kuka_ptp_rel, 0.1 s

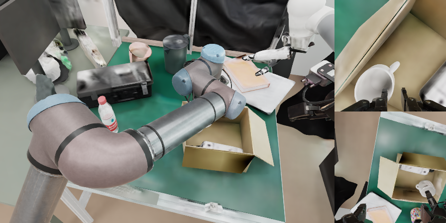R joints 45 -127 110 -94 -70 -41, 375 -357 433, 49 1 -87, -1 100 0, 87. L joints 44 -50 64 -104 -90 193, 617 -146 143, 0 1 -100, -86 -52 0, 24. Camera 0 -1 892, 65 0 -76, 0 -100 0

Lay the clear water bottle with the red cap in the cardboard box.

L: PTP_REL {A1 0.09, A2 -0.24, A3 -0.45, A4 0.56, A5 -0.19, A6 0.08}
L: GRIP(65.4)
